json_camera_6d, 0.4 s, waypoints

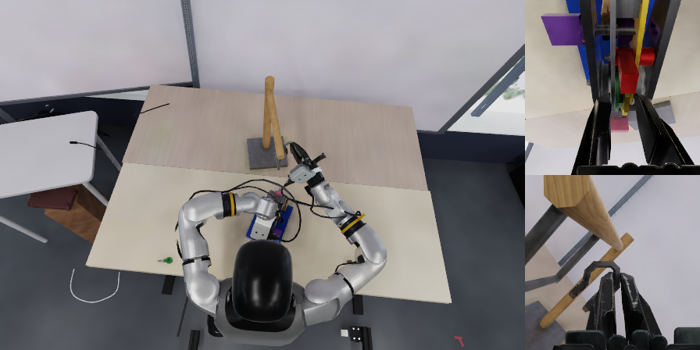R 92 -84 891, -49 -84 22, 69 -53 -48, 6. L 25 121 986, 10 18 98, -93 -33 16, 20. Camera 1041, 2 -49 -87
{"right": {"position": [0.092, -0.084, 0.891], "rotation": [-0.525, 0.086, -0.847, 0.694, -0.532, -0.485], "gripper": 0.006}, "left": {"position": [0.025, 0.121, 0.986], "rotation": [-0.353, 0.926, -0.135, -0.930, -0.331, 0.158], "gripper": 0.020}}

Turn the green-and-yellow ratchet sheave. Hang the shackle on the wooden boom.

{"right": {"position": [0.092, -0.084, 0.891], "rotation": [-0.526, 0.085, -0.846, 0.694, -0.532, -0.485], "gripper": 0.000}, "left": {"position": [0.035, 0.099, 0.999], "rotation": [-0.343, 0.930, -0.130, -0.933, -0.322, 0.159], "gripper": 0.020}}
